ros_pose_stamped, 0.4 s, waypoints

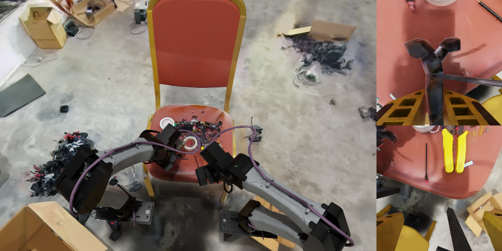R 152 -91 111, 34 14 -93, 39 -92 0, 94. L 203 95 40, 20 -14 -97, -55 -83 0, 16. Camera -159 -8 932, 52 4 -85, 10 -99 2
right_pose: {position: {x: 0.1520, y: -0.0912, z: 0.1108}, orientation: {x: -0.963, y: -0.196, z: -0.182, w: 0.035}}
right_gripper: {position: 0.0940}
left_pose: {position: {x: 0.2029, y: 0.0953, z: 0.0402}, orientation: {x: 0.950, y: -0.286, z: 0.117, w: 0.038}}
left_gripper: {position: 0.0162}

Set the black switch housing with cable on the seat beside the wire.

right_pose: {position: {x: 0.1520, y: -0.0912, z: 0.1108}, orientation: {x: -0.963, y: -0.195, z: -0.181, w: 0.035}}
right_gripper: {position: 0.0944}
left_pose: {position: {x: 0.2030, y: 0.0952, z: 0.0303}, orientation: {x: 0.951, y: -0.285, z: 0.117, w: 0.036}}
left_gripper: {position: 0.0000}
